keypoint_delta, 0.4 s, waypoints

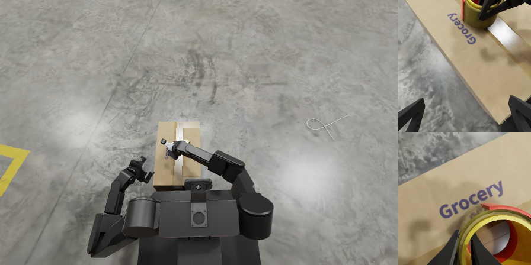R -167 1264 521, -42 89 19, 43 1 90, 13. L -301 1217 401, 37 77 52, 82 0 -57, 99. Camera 1489, 0 89 46, 100 0 0

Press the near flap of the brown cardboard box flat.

R490500498507501511496501488 L500499500498501501498500500
